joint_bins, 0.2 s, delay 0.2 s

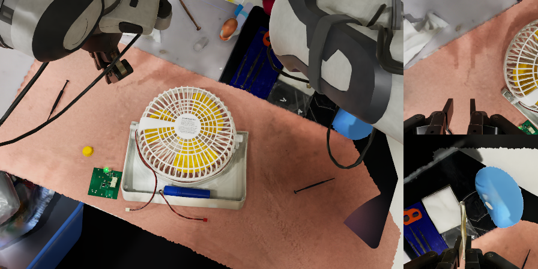R joints 38 32 -15 -104 12 134 51, 592 -39 95, -2 0 -100, -57 -82 1, 8. L joints 20 14 -20 -138 10 148 25, 489 293 76, -4 0 -100, -56 -83 2, 27. Camera 153 48 867, 34 8 -94, 32 -95 4

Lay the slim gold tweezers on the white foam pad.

126 138 130 133 129 133 128 0 133 122 133 117 123 135 121 77
